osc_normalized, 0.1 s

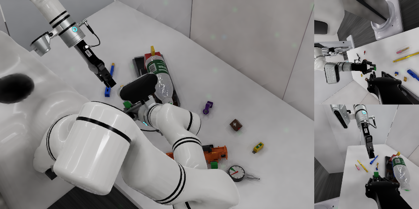R 316 77 90, 21 73 -65, 98 -20 9, 17. L 307 148 152, 11 -72 -69, 21 69 -69, 25. Camera -194 -531 1012, 47 46 -75, 70 -71 0

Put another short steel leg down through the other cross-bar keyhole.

[-0.001, -0.002, -0.002, 0.007, 0.009, -0.013, 1.00, -0.001, -0.006, -0.003, 0.000, 0.000, 0.000, 0.20]
